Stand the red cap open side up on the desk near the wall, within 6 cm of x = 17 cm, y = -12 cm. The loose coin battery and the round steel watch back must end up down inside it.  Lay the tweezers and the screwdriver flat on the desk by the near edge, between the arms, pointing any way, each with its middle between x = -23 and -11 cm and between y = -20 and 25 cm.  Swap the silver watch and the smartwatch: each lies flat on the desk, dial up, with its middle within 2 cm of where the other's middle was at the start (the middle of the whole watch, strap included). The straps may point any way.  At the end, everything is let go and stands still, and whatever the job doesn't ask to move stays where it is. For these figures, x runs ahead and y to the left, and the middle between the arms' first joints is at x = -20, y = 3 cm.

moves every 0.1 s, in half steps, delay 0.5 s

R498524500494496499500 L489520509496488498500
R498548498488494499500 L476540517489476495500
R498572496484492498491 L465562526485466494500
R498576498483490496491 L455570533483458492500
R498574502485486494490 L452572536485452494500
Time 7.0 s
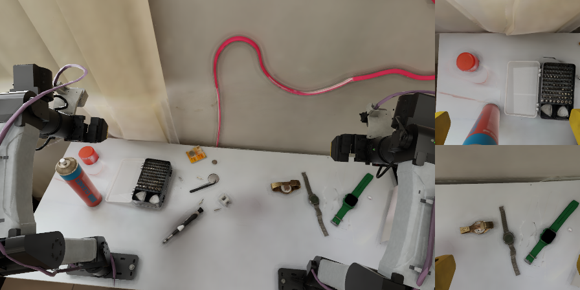C557 R591642341503587550600500493094 L415646356505589545600497494095

R496570504487484493495 L450568536487450493500
R498572504487484493493 L450568536487450493495
R498576504485486494495 L450568536485450494495
R499580506483486494492 L450570536485450494495
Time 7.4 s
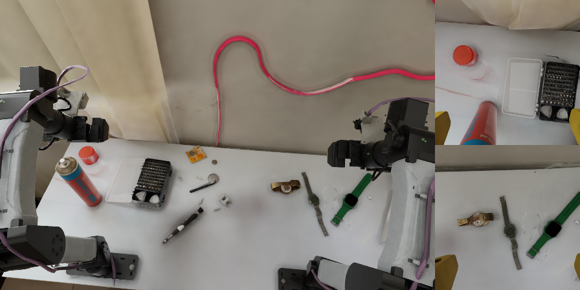C557 R591651340501591541600502494088 L413653358504592539600494502095

R499582506483484494494 L451570534483450494500
R501584506483484494492 L451572530483448494500
R500582504483484494495 L451572528483448496500
R500582504481484494493 L451570528483448496500
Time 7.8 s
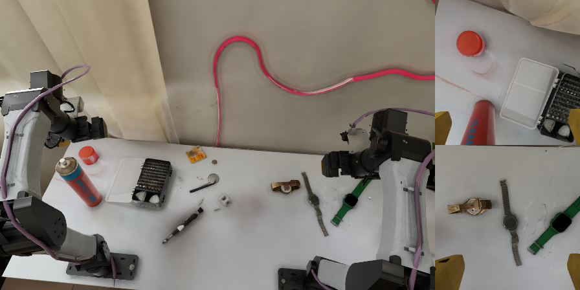C557 R589664339498595532600502500079 L407665363501595530596492525092

R498580504481484494495 L451566528483450496500
R498556504487488493500 L462542520490462497500
R500550502489488493495 L464532522492466499495
R500544502491490495495 L466524518494468501495
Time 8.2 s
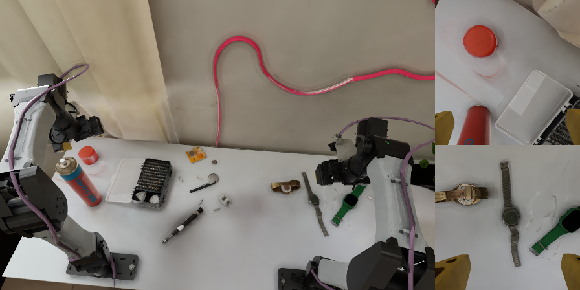C557 R589677338497598521600502505069 L401677368499598519588492547088

R500548500489490495500 L466526520492470501500
R498542498490490497500 L469526512490474499500
R498534498490492497495 L475522507490478499500
R500528496492492497495 L478516504492480501500
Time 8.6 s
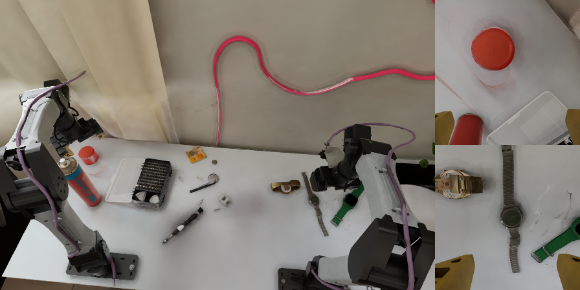C557 R588689338497599511599501511063 L396688371500600509576494565087

R499528494492492497500 L480514502492482501500
R497528492490492497500 L480514500492484501500
R497526492490492497500 L478514500492484501500
R497524494492492497500 L480514500492484501500
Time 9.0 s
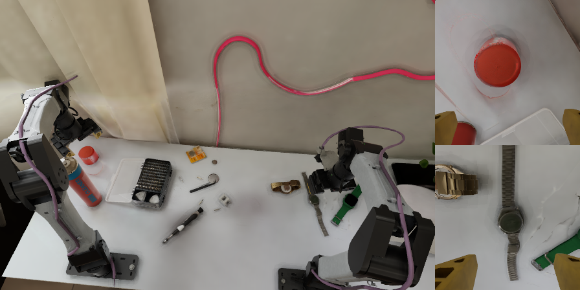C557 R588696338498600507599501514058 L392693375500600506568496573084

R497524492492494499500 L480514500492484501500
R497518492492494499500 L484510498492488501500
R497514492492494499500 L485504496494490501500
R497510492494494499500 L487500495494494501500
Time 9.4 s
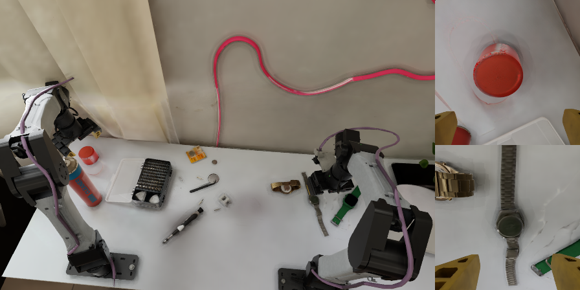C557 R588699338498600505599501515055 L391696376500600504563497577084

R497506490494494499500 L487498493496494502500
R497506490494496499500 L489500493494494503500
R497506490494496499500 L489500491494494501500
R497506490494496499500 L491500491494496501500
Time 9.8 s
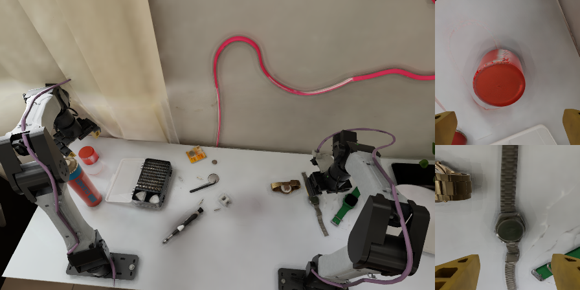C557 R588701339499600503599501516055 L390698377501600502559497580084

R499504492 L493500493
R499502494 L499502494
R500502496
R500500496
